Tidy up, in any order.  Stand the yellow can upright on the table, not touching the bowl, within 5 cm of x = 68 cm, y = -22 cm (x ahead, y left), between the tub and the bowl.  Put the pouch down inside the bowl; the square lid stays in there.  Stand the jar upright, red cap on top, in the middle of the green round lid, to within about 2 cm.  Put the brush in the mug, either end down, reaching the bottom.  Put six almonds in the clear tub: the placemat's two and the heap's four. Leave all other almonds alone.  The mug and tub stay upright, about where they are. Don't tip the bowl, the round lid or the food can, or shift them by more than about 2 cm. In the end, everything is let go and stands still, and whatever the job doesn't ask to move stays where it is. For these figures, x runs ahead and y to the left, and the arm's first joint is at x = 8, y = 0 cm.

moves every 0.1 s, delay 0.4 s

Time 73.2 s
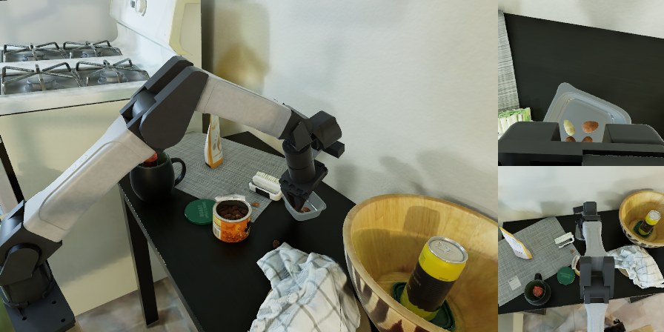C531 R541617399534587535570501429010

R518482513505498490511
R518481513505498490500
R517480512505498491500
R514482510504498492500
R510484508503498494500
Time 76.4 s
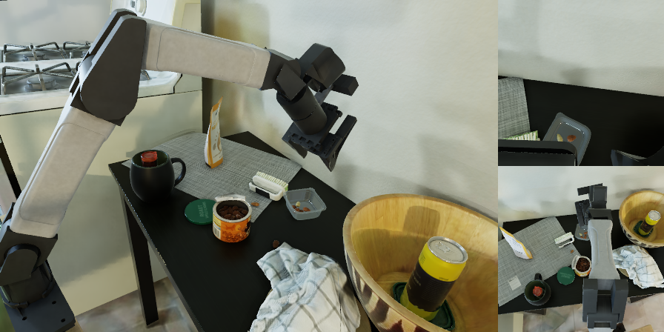C531 R547577391563567540559493420072

R518495456505516490500
R521495453505516490500
R523497451505516489500
R523499452505515488500
R521502454505515488500
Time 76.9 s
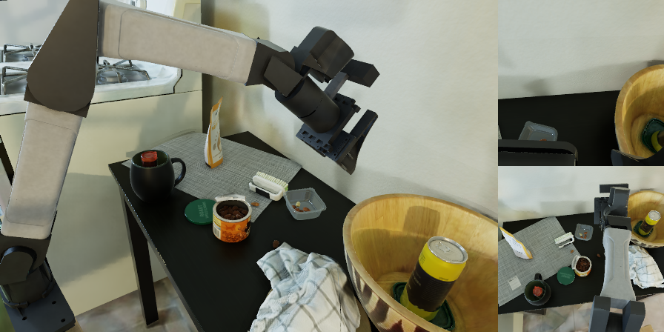C531 R550570374576558530541493409072

R520501454504514488500
R521498454504513488500
R521495453504513487500
R521493453504512487500
R520494458503511488500
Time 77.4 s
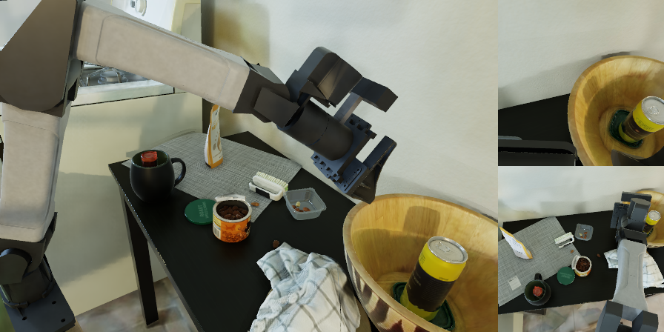C531 R555573355585550518524495403072

R518494464503509490500
R516497471503507492500
R511502481502505495500
R510511486502505496500
R510519491502504498500
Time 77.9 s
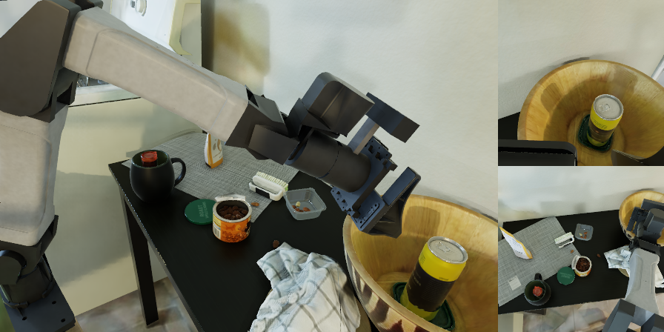C531 R560572338592539508510496401072

R510523492502505498500
R511525491502505499500
R510529490501505500500
R510530489501505501500
R509530488501506501500
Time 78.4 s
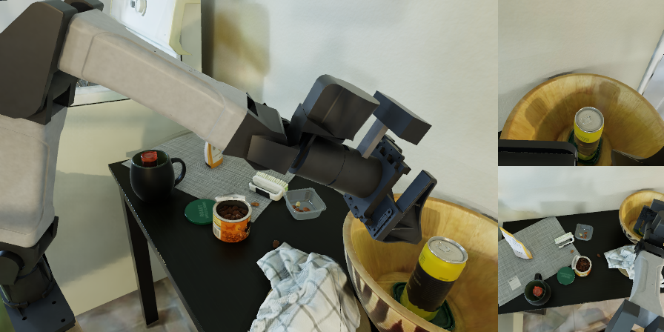C531 R562569334595532505506497400072

R508527488501505501500
R506526489501505502500
R505525490501504502500
R505524491501504502500
R504524491500504502500
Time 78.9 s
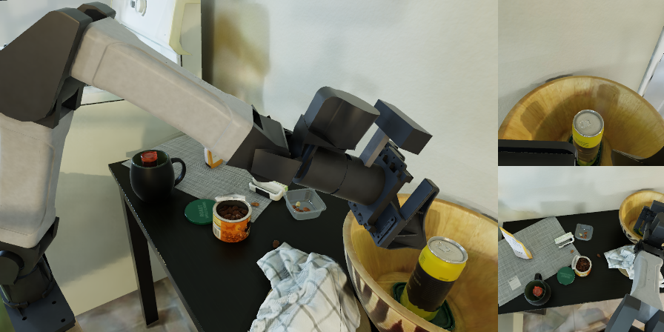C531 R564572334596529503504498400072

R503525492500504503500
R503525492500504503500
R503525492500504504500
R502523493500503504500
R500515494500502503500
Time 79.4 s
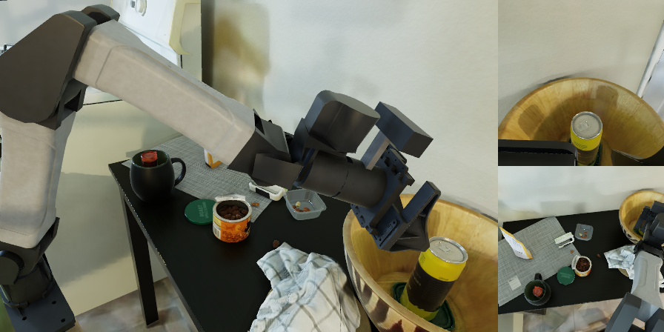C531 R565571333596528503503499400072

R500504497
R501496499
R501495501
R501495501
R501495502
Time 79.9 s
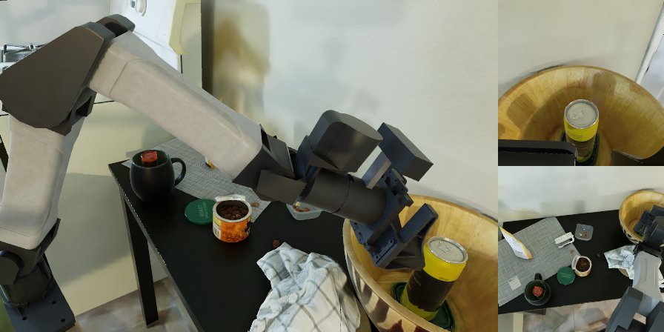C531 R565579331595532499500499400072

R501495501
R501496501
R501496501
R501496501
R501496501
R511502502
R521509503
R529515503
R527523503
R521524502
R518518502
R516511501
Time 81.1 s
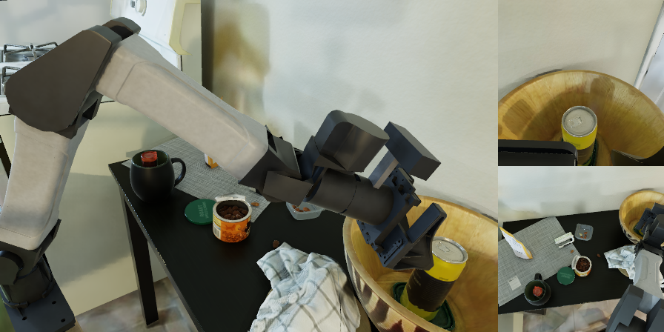C531 R571578331596529499500499400072

R514508501
R510509501
R508512501
R507515501500500503500
R507515501500500503500
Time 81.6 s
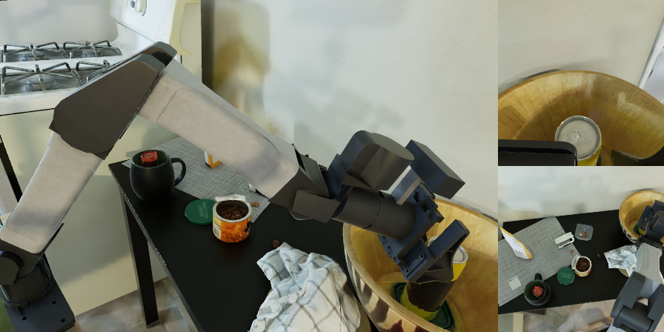C531 R578583331596529499500499400072

R507516501500500504500
R505515501500500504500
R502514501500500504500
R499514501500500505500
R498515501500500505500
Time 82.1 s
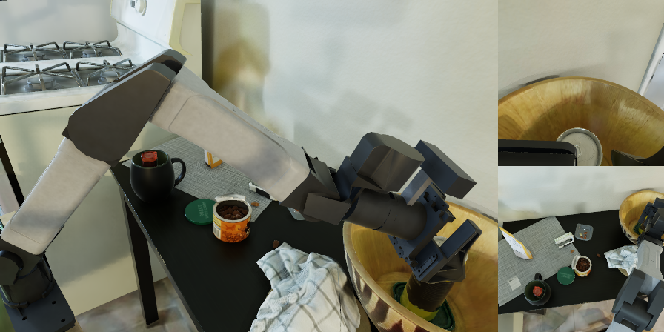C531 R582583331596527499500499400072

R498515501500500505500
R498516501500500505460
R498514500500500504460
R498511500500500503460
R497510500500500503460
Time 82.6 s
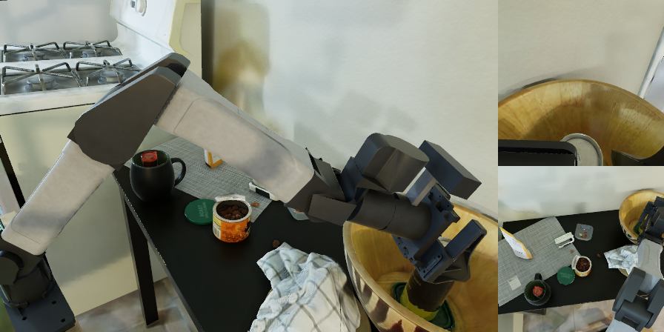C531 R583583331596527499500499400072

R497510500500500503460
R497510499500500503460
R497510500
R497510500
R497509500
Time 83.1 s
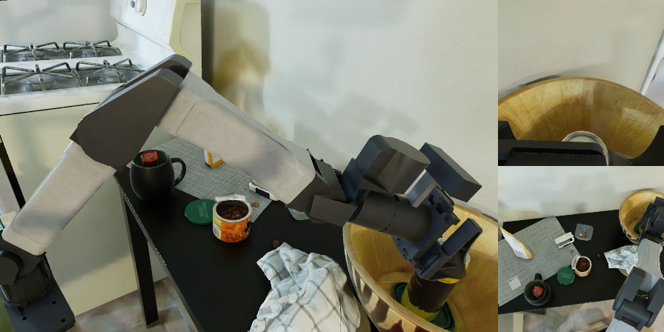C531 R583584331596528500500499400054

R498509500
R498509500
R498509500
R498509500
R498508500
R498508500
R498508500
R497508500
R497508501
R497507500
R498507500
R498507500
R498507500
R498507500
R498507500
R498507501
R498507500
R498507500
R498507500
R498506500
R498506500
R497490500
R497474500
R492452500
R488429500
R490430500500500497490
R487408499500500492490
R494407499500501487490
R500407500500500483490
